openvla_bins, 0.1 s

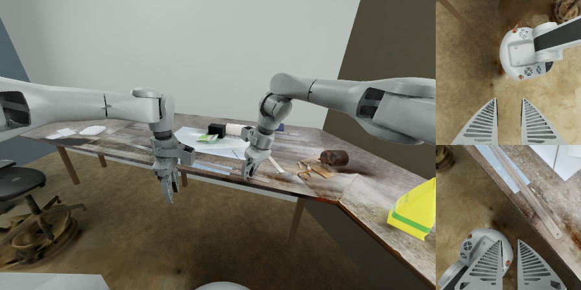R 130 131 764, -14 76 63, 84 -24 48, 29. L -169 185 659, 0 89 45, -16 45 -88, 48. Base. Camera 584, 0 -89 -46

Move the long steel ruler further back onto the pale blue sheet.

128 128 128 128 128 128 64 128 128 128 128 128 128 105 132 130 127
